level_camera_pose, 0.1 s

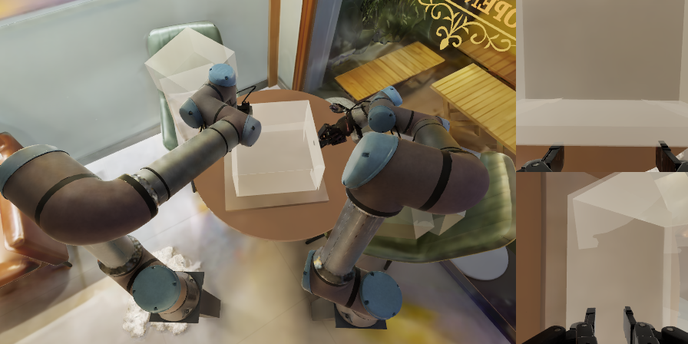R 226 881 636, -67 74 -6, -74 -67 -7, 30. L -130 819 603, -7 100 -1, 9 -1 -100, 88. Camera 1015, -2 87 50, 100 2 0
R556720409433574494426433493030 L467705401493600499509499400088

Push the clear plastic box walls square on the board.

R556719409433574494426433494030
